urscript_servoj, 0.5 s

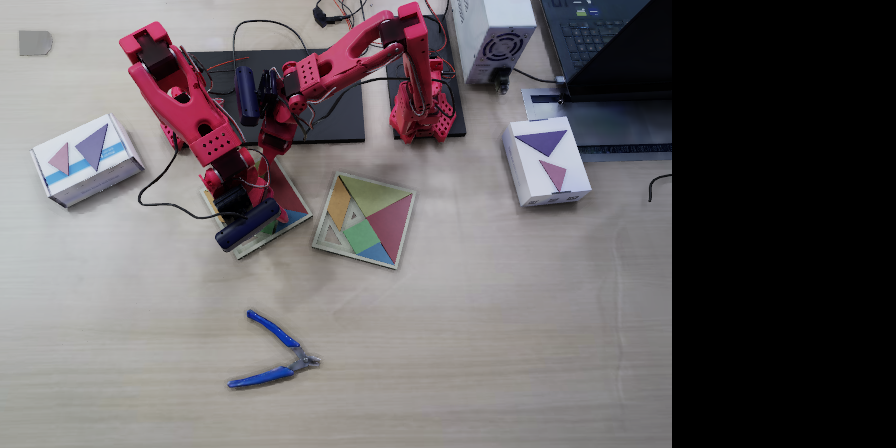R joints -36 1 29 62 41, 145 -88 19, -3 -4 -100, -27 -96 4, 58. L joints 81 14 17 38 67, 46 -68 21, 7 -36 -93, -96 24 -16, 42. Camera 388 24 622, -34 2 -94, 4 100 1
servoj([-0.6215, 0.0193, 0.5142, 1.0826, 0.7240]) # right
rq_move(127) # right
servoj([1.4179, 0.2478, 0.2893, 0.6581, 1.1759]) # left
rq_move(161) # left

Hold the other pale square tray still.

servoj([-0.5859, 0.2664, 0.1098, 1.2178, 0.7645]) # right
rq_move(124) # right
rq_move(162) # left
